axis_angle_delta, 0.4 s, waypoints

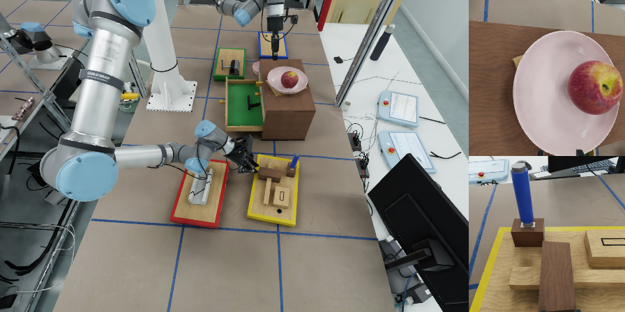R 490 -563 107, 68 -6 -73, -12 -99 -3, 30. L 563 -63 328, 11 -42 -90, -2 -91 42, 35. Camera 415 -1131 1006, -2 57 -82, 100 5 1

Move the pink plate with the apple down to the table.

right position: 0.0 0.0 0.0; gripper: 3.0
left position: 2.3 3.3 1.4; rotation: -0.12 0.37 0.92 16.0; gripper: 3.5
